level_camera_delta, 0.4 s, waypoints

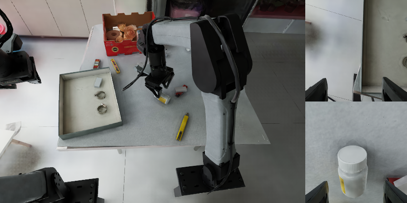R 66 502 406, 20 97 -12, 58 -2 81, 60. L -334 347 293, -11 94 31, 94 0 34, 59. Camera 556, 5 82 57, 100 -6 0

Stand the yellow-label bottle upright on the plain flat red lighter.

R509531490497500498499 L500500500500500500499
